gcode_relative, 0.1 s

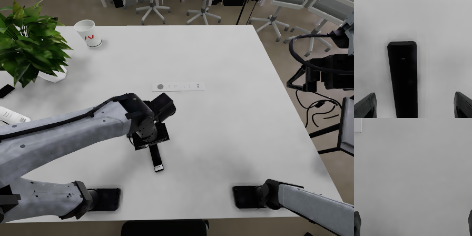R 279 -351 305, 46 1 -89, 2 -100 0, 98. L 200 89 66, 1 -1 -100, 29 -96 1, 74. Camera 55 -2 567, 44 -1 -90, -2 -100 0

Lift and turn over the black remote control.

T2 G91 G1 X0.0 Y0.0 Z0.0 A0.0 B0.0 C0.0 S73.6
